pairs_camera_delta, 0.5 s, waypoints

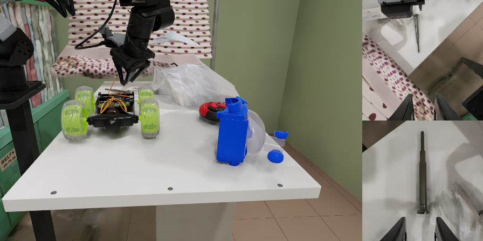R -148 -114 692, -34 66 67, 58 -42 70, 27. L -303 -293 675, 40 87 29, -60 49 -63, 21. Camera 195, 3 -93 -36

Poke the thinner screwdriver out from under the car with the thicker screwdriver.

R: position x=-2 y=+19 z=+17 rotation rx=+0.1 ry=+0.1 rz=+0.1 grip=-1 | L: rotation rx=+0.1 ry=+0.1 rz=+0.0 grip=-1
